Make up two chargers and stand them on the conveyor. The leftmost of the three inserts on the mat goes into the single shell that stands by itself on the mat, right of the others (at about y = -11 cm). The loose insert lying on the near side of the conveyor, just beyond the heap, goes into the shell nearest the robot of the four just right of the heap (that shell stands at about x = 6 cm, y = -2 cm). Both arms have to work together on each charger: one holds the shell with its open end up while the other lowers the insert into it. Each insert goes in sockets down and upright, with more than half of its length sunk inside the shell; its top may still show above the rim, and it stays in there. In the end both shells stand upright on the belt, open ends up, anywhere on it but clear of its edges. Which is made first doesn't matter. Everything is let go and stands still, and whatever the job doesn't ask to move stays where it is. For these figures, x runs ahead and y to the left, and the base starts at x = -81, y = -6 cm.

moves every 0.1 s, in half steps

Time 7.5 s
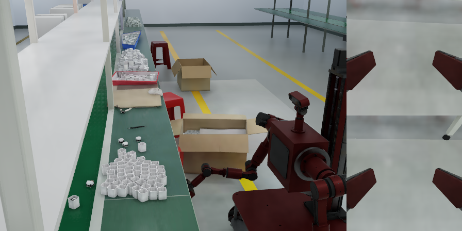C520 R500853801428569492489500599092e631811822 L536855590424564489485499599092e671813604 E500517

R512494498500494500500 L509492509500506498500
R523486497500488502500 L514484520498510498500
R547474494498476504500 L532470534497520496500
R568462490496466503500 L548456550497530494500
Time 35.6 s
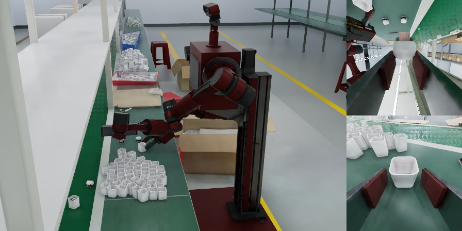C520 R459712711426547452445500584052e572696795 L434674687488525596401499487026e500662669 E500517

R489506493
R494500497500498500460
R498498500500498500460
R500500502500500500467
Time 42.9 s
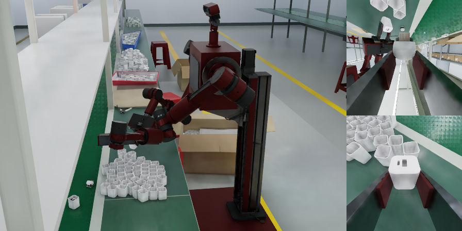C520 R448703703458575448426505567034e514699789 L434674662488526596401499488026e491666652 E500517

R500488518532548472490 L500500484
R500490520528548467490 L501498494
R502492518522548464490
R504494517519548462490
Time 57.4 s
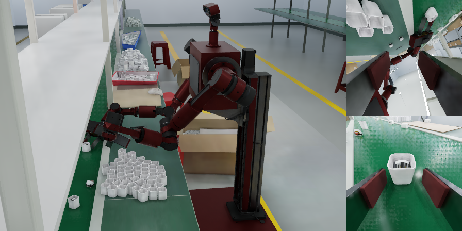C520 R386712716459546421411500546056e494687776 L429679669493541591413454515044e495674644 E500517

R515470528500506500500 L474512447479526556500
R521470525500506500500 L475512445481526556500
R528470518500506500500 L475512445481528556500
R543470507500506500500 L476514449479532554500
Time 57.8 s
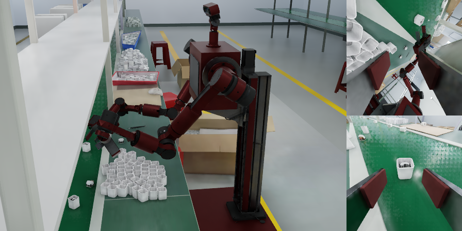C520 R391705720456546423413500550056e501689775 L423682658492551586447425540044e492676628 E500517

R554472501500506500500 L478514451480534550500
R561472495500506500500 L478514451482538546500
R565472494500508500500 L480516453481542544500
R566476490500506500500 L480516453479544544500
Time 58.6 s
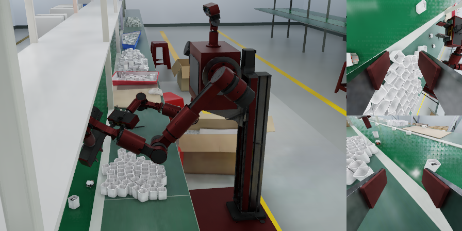C520 R418697715450547427417500556056e528691765 L415690638503572569541436565044e483666601 E500517

R562496467500506500500e577494483 L483516462486552535500
R562498467500508500500e580492486 L484514466486554533500
R564498468500506500500 L484514466486556531500
R564496468500506500500 L484514466486556531500
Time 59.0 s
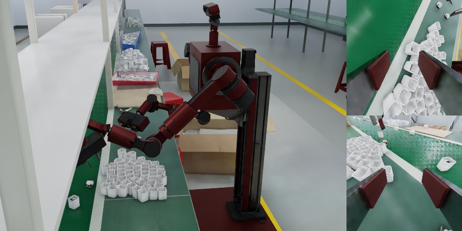C520 R432697708447547429420500560056e545689761 L411694631511580558580458543044e478657593 E500517

R562496467500508500500 L484514466486556531500
R562498467498506500500 L486516468486556529500
R562498467498506500500 L486516468486556529500
R559502465500506498500 L486518470487556527500
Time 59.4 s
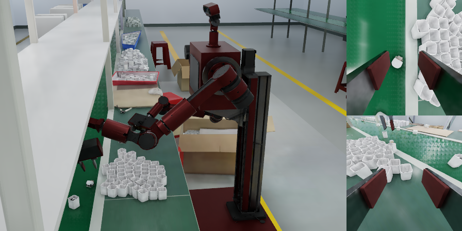C520 R445697700444547431423501563056e562683757 L408697624514588544598481505044e474649590 E500517

R557508465500506498500 L487520472485556526500
R545514465500506500500 L489522476483556524500
R534520468500506500500 L490526481483554522500
R517516476500504500495e521496509 L494526487488538517500
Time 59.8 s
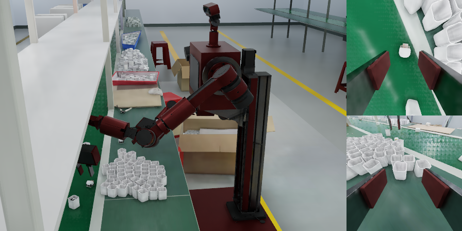C520 R454701693442547434425500566054e573677756 L406702620512595528594498466044e473647590 E500517

R504514482500502500495e503504508 L497528494493526511500
R495510491 L500524498495514505500
R495504495 L502516502
R496498498 L502506502
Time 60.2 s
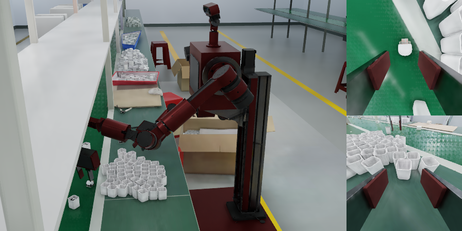C520 R454704691442547434425500567052e574678757 L405706619511596524591500458044e473648590 E500517

R498496500
R498494502
R498494502
R498496502
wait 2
R495502493498506500500 L500508498
R492510487500510500500 L500514496
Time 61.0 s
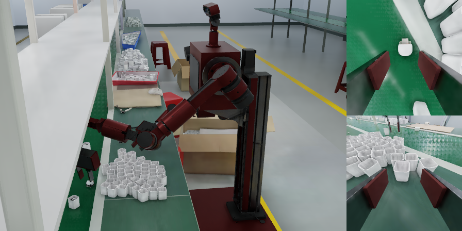C520 R452704690439546436428500569052e574677756 L405707619511596524591500458044e474649590 E500517

R487522478500512500500 L502524496500496500500
R479530471500512500500 L502534498
R477528473500506500500 L504534502
R477524477 L503528506
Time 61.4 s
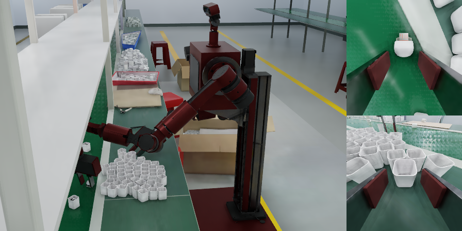C520 R449710684435547440432500573052e572675753 L406714618510597524592500460044e475652590 E500517

R484516486 L502518504
R491506493 L502508502
R494502497500500500460 L500502502500498500460
R498500500500500500460 L500500502500498500460
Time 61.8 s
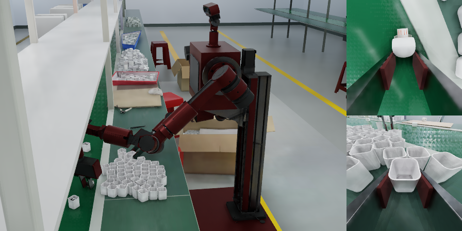C520 R447712683435547440432500573033e570677753 L406716618510597524592500461027e476653590 E500517

R500500500500500500468 L500500500500500500474
R500500500500500500468 L500500500500500500474
R500500500500500500468 L500500500500500500474
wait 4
L500500500500500500518
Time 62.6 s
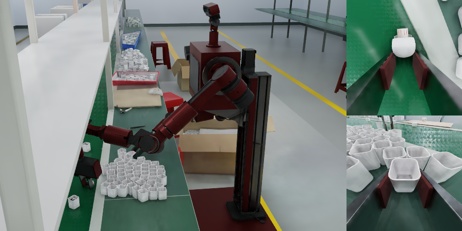C520 R447712683435547440432500573033e569677753 L406716618510597524592500461030e476653590 E500517

L500498500500500500518
L500498500500500500509
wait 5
L498488498
L499478494
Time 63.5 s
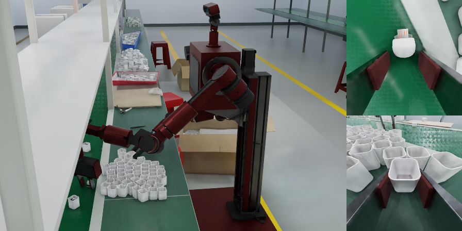C520 R447712683435547440432500573033e569677753 L406715619510597524592500461044e475652590 E500517

L497466492
L495456489
L495462491
L497470494
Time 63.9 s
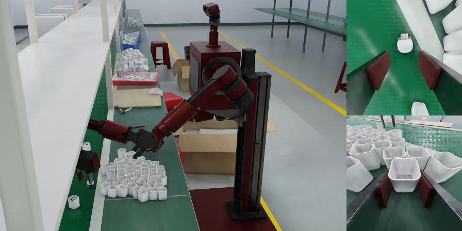C520 R447712683435547440432500573033e569677753 L405708618510597524592500460044e474650589 E500517

L498486498
L498502500
L500506500
L502504502
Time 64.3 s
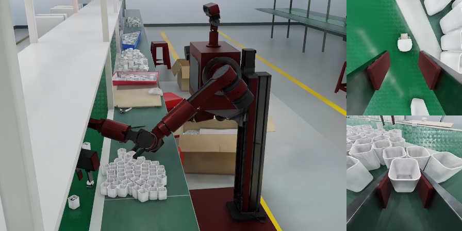C520 R447712683435547440432500573033e569677753 L405707617510597524592500460044e474649589 E500517

hold
hold
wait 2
L502506502500496500500
L504514502500492500500
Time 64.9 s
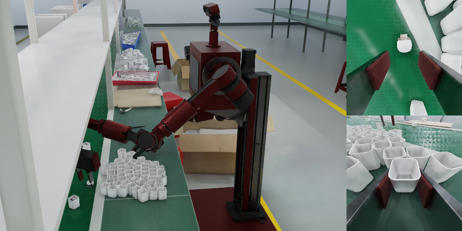C520 R447712683435547440432500573033e569677753 L406708618510597524593500462044e475650589 E500517

L505526507500490500500
L507534509500490500500
L507532509
L503528508
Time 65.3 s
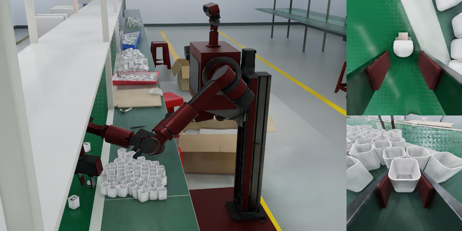C520 R447712683435547440432500573033e569677753 L407714618508597524595500468044e477654589 E500517

L502518504
L502510502
L500504502500500500460
L500500500500500500460
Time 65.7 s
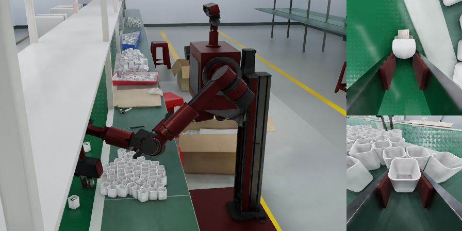C520 R447712683435547440432500573033e569677753 L407716619508597525595500468026e477655590 E500517

L500498500500500500474
L500500500500500500474
L502500500500500500474
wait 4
L500500500500500500518
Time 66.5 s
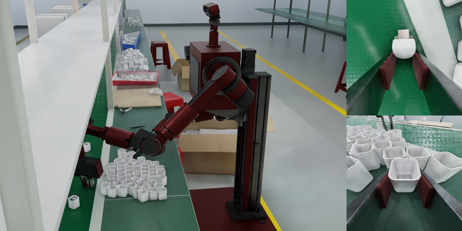C520 R447712683435547440432500573033e569677753 L407716619508597525595500468030e477655590 E500517

L500500500500500500518
L500498500500500500509
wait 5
L498488498
L499478494
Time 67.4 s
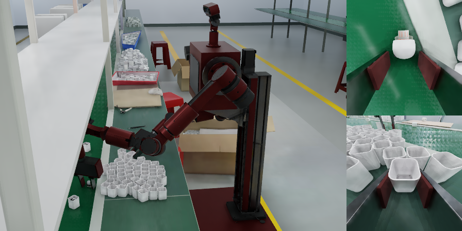C520 R447712683435547440432500573033e569677753 L407716619508597525595500468044e477655590 E500517

L497466492
L495456489
L495462489
L497470492
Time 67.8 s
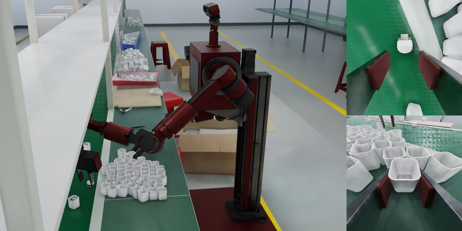C520 R447712683435547440432500573033e569677753 L406709618508597525594500467044e476652589 E500517

L498486498
L500502500
L500506502
L500504502
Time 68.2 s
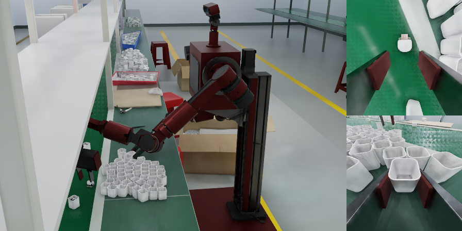C520 R447712683435547440432500573033e569677753 L406707617508597525595500467044e476651589 E500517

hold
hold
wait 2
L502506502500498500500
L502512504500496500500
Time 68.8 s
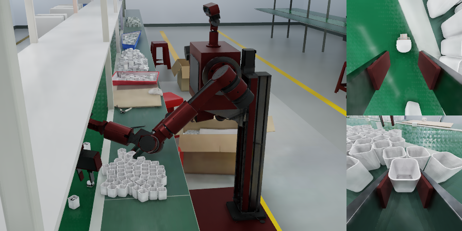C520 R447712683435547440432500573033e569677753 L406708617508597525595500468044e476652589 E500517

L503524506500496500500
L505532509500496500500
L505532509
L503528506
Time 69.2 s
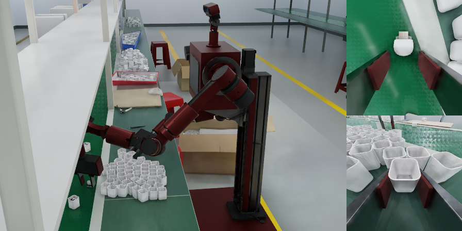C520 R447712683435547440432500573033e569677753 L407714618507597525596500471044e478656589 E500517

L502518504
L502510502
L502504502500498500460
L500500502500498500460
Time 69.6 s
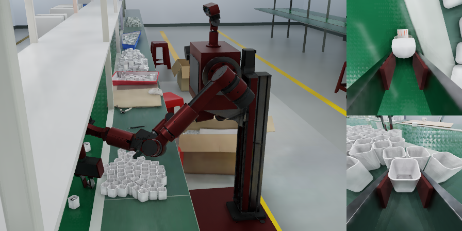C520 R447712683435547440432500573033e569677753 L407716619507597525596500472027e478657590 E500517

L500500500500500500474
L500500500500500500474
L500498500500500500474
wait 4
L500500500500500500518
L500500500500500500518
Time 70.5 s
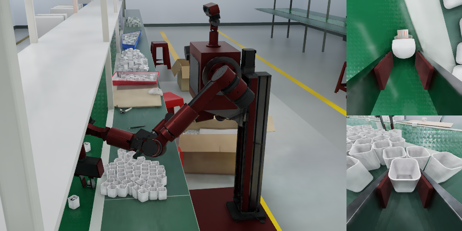C520 R447712683435547440432500573033e569677753 L407716619507597525596500472040e478657590 E500517

L500498500500500500508
hold
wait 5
L498488498
L497478494
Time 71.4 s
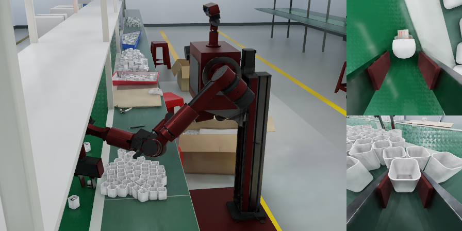C520 R447712683435547440432500573033e569677753 L407716619507597525596500471044e478656590 E500517

L497466490
L497456490
L497462492
L497472492
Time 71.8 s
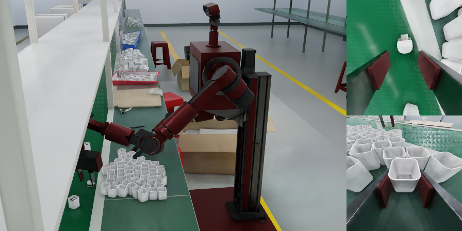C520 R447712683435547440432500573033e569677753 L406708618507597525596500471044e477654589 E500517

L498488496
L500500500
L502504502
L502506502
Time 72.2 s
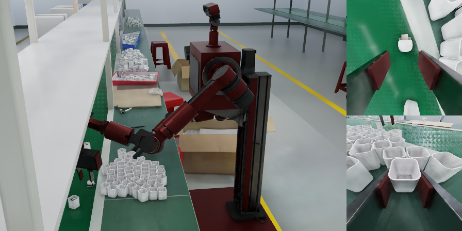C520 R447712683435547440432500573033e569677753 L406707618507597525596501471044e476653589 E500517

hold
hold
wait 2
L502506502500498500500
L503512506500494500500
